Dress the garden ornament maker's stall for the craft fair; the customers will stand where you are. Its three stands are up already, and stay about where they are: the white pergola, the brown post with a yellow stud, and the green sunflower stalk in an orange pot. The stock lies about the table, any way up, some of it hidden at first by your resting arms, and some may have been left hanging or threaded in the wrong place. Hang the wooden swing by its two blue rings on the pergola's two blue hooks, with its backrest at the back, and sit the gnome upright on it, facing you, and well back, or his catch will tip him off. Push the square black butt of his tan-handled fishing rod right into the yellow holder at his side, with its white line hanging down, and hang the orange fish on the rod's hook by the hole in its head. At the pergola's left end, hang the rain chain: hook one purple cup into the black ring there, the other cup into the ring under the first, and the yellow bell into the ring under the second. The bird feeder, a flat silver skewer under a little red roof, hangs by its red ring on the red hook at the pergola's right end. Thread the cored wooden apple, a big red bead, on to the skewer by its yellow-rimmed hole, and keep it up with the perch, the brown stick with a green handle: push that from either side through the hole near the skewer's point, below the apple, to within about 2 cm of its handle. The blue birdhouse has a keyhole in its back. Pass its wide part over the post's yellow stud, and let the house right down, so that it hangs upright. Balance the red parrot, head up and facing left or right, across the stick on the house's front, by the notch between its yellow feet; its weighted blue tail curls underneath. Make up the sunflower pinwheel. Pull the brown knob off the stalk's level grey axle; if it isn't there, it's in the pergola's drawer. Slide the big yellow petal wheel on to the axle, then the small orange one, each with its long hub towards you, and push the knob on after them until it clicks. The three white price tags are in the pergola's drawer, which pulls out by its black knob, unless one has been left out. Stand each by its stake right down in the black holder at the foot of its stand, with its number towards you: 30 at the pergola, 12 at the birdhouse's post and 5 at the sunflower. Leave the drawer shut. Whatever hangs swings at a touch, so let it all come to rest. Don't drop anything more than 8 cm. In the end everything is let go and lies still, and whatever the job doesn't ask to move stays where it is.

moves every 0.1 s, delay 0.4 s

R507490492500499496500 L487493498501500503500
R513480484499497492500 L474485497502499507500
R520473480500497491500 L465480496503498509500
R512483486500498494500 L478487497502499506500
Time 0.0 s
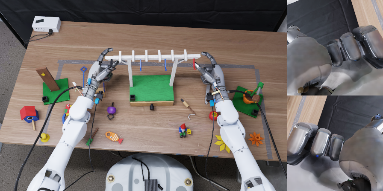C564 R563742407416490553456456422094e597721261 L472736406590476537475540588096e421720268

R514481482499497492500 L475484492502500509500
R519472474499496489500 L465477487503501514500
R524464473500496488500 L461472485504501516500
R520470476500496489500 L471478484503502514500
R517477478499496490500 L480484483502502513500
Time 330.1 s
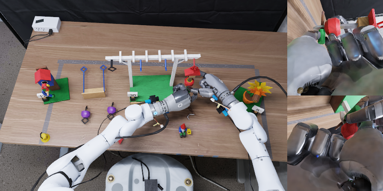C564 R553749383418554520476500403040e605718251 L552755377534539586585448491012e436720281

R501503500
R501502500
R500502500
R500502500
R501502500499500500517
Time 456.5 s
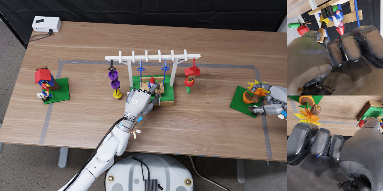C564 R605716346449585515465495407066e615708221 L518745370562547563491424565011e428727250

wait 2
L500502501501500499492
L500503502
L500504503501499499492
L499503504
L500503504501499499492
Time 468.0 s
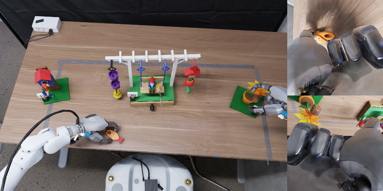C564 R605716346449585515465495407066e615708221 L467778333543588480541501591031e390696246

L522489506514509510490
L523489507513509509490e504509502
L525488508513509509490e505511503
L525487509514508509490
L526487509514509509490
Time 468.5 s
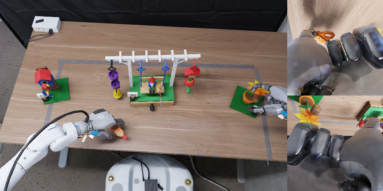C564 R605716346449585515465495407066e615708221 L474770335524597498556488582031e388691246

L526488507513509509490
L526488508514509509490
L526487508514509509490
L526488507513509509490
L526488508513509509490
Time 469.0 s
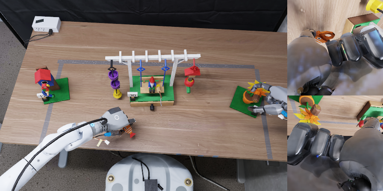C564 R605716346449585515465495407066e615708221 L483766337509598517569482570031e390695248

L526488508513509509490
L526488507514509509490
L526488507514510509490
L527489506513510509490
L526488507513509509490
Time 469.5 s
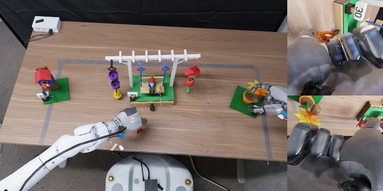C564 R605716346449585515465495407066e615708221 L494762341496592540582480554031e394701253

L526488507513509509490
L526489506513509509490
L526489507513509510490
L518492503508506505490
L516492503507506504490
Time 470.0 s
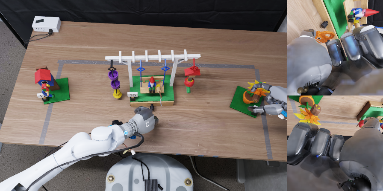C564 R605716346449585515465495407066e615708221 L506757344489576564593485534031e400707259

L514493505509506506490
L517493504508506506490
L512495502504504503490
L509495503504503503490
L507496504505502503490
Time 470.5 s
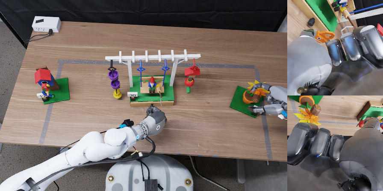C564 R605716346449585515465495407066e615708221 L513754346488564576597491523031e405710264

L509496502505503503490
L509497502504503503490
L509496502504503503490
L509496503505503503490
L506497502503502502490
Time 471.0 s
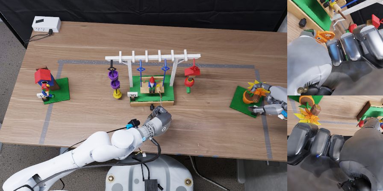C564 R605716346449585515465495407066e615708221 L518752348489555583599496516031e409712268

L504499500
L501499501
hold
hold
hold
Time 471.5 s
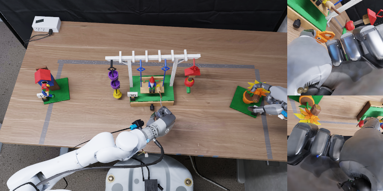C564 R605716346449585515465495407066e615708221 L521751348490550586599499512031e410713270

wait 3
L500501503501501497490
L499501506502501493490
L496504505501500495490
L495506504501499495490
L497503506502500493490
L496505505501500494490
L495505502
L497503500
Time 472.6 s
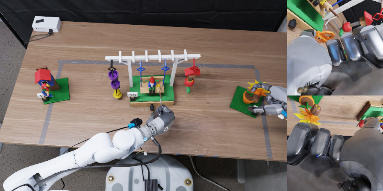C564 R605716346449585515465495407066e615708221 L522750351496548588599490511031e408711268

L499501499
hold
hold
hold
hold
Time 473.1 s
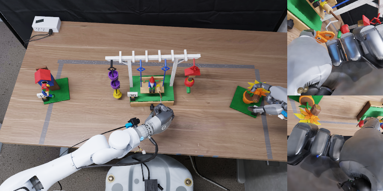C564 R605716346449585515465495407066e615708221 L521751352498548588598484510031e406711266

hold
L499500502
L499500504
L499500506500499500490
L499499507
L500500507
L499502507
L500502508
L500501508
L500501508
L500501508
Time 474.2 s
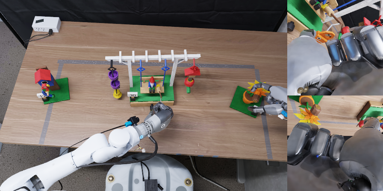C564 R605716346449585515465495407066e615708221 L520752354497548588598485511031e407711266

L500501506
L501501504
L501502502
L501503501
L502502500
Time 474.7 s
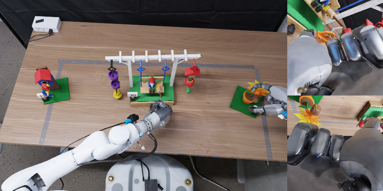C564 R605716346449585515465495407066e615708221 L520754357497548588598485511031e407711267

L502501499
L502500499
hold
hold
L501500499500500500527
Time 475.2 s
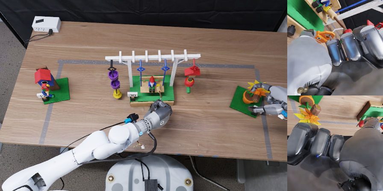C564 R605716346449585515465495407066e615708221 L520754358497548588598485511030e408712267

L501500500500500500527
L500500500500500500522
hold
hold
hold
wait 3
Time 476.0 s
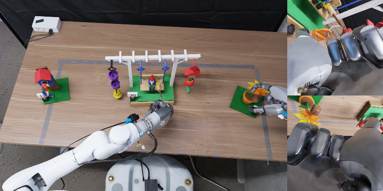C564 R605716346449585515465495407066e615708221 L520754358497548588598484511053e408712267

hold
hold
hold
hold
hold
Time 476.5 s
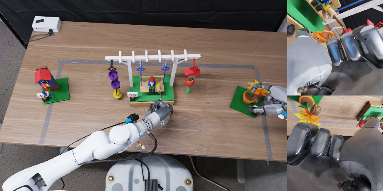C564 R605716346449585515465495407066e615708221 L520754358497548588598484511053e408712267

hold
hold
hold
hold
hold
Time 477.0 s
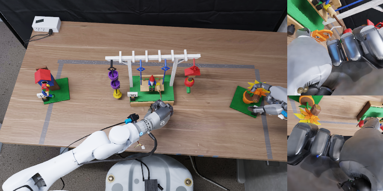C564 R605716346449585515465495407067e615708221 L520754358497548588598485511053e407712267

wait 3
L501493487
L502486474
L504482465
L502489475
L489491484496496498500
L475491489493492496500
L470488493491489493500
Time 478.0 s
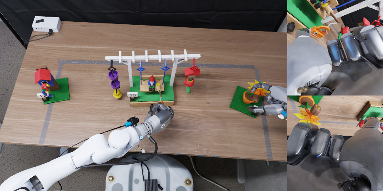C564 R605716346449585515465495407067e615708221 L520750350497547588598485512053e405710264

L469490496490486492500
L466490498489486492500
L464490497488486492500
L460489499489486493500
L461489498489486493500
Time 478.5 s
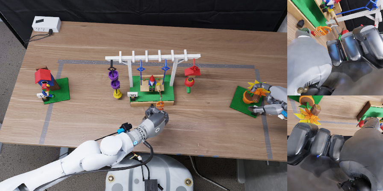C564 R605716346449585515465495407067e615708221 L510745345490559580594479528053e398705259

L461490498489486493500
L462490498489486492500
L461490498489486493500
L460491498489486493500
L461490498491486492500e494482471
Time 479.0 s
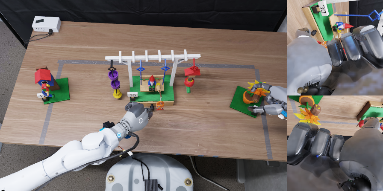C564 R605716346449585515465495407067e615708221 L492740344483578560580476554053e390694253

L461491497492486491500e502503459
L472497497494490494500
L470496498494490494500
L467494496492488491500e508512468
L472495500495490493500e507511475
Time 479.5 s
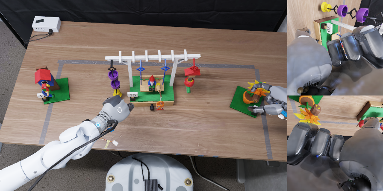C564 R605716346449585515465495407067e615708221 L475735343484590541562477575053e384682245

L471494501496490493500
L468493498493488490500
L472495500495490494500
L471494500495490494500
L468493496493488490500
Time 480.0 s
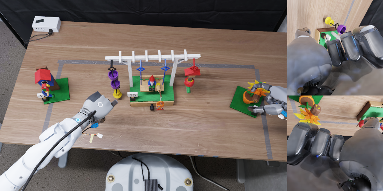C564 R605716346449585515465495407067e615708221 L464733343489595530548479585053e386685232

L471494500495490494500
L471494500495490494500
L469493497493489491500
L472495500495490493500
L471494500496491493500
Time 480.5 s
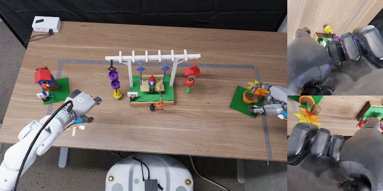C564 R605716346449585515465495407067e615708221 L451729342499598518530484594053e389688224

L468493497496490490500
L468494499497490493500
L468494498498490492500
L466492497498490489500
L464494497498490491500
